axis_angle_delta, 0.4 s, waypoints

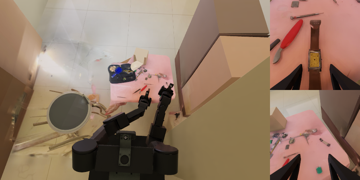R 538 -281 184, 84 -18 -51, -31 -93 -19, 50. L 514 -138 13, 72 -22 -66, -28 -96 1, 49. Camera -5 -33 1332, 41 0 -91, 5 -100 2

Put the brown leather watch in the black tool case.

right position: -0.1 0.0 -0.2; rotation: -0.36 0.40 -0.84 0.1; gripper: 5.0
left position: 0.0 0.1 -0.3; rotation: 0.76 0.59 -0.27 1.1; gripper: 4.7
